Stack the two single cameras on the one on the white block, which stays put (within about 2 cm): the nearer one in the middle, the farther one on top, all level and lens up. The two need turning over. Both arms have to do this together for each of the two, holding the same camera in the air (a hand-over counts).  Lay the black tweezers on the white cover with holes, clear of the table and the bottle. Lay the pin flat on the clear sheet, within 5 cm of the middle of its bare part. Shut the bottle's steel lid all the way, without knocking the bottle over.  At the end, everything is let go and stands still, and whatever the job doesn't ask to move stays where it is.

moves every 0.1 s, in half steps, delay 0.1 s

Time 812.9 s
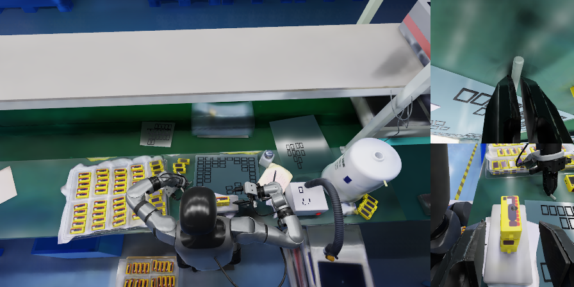C561 R517755325407536493494502600046e571733283 L464794354530593522441500581007e421728320

L498484500
L506478502
L517470511
L519474515504500496500
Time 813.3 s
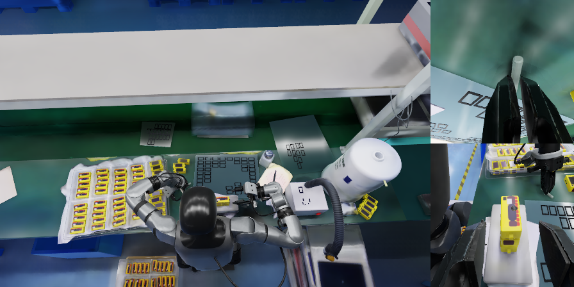C561 R517755325407536493494502600046e571733283 L463793353527594518441501581007e421727320

L517480515506502494500
L509486515506500496500
L509486517508500497500
L509486517508500497500
L509486517506500496500
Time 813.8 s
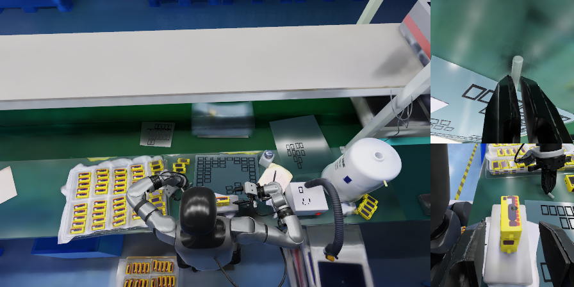C561 R517755325407536493494502600046e571733283 L465792353528594518442502581007e422727321

L507488514506500496500
L505492508
L504496504
hold
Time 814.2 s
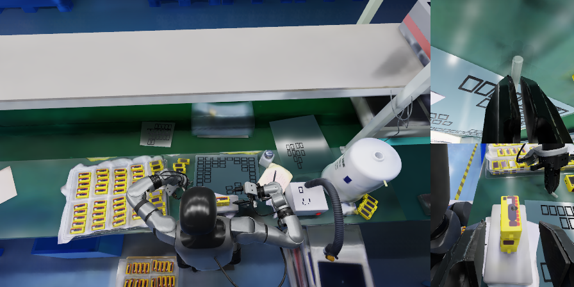C561 R517755325407536493494502600046e571733283 L466791354530593520442501581007e422727322

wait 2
L527498512500492500500
L555494522502484498500
L547496517500484498500
L547494517498482498500
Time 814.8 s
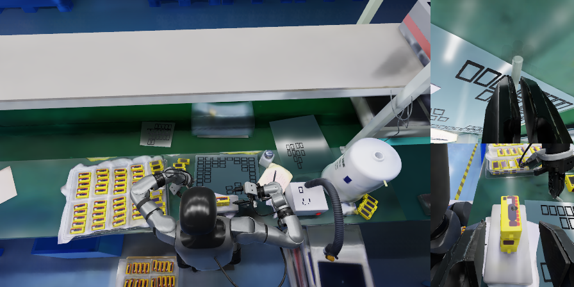C561 R517755325407536493494502600046e571733283 L473790357530593523438500578007e426728325

L555494524500480500500
L549496517498486498500
L547496519500482498500
L554494526502478498500
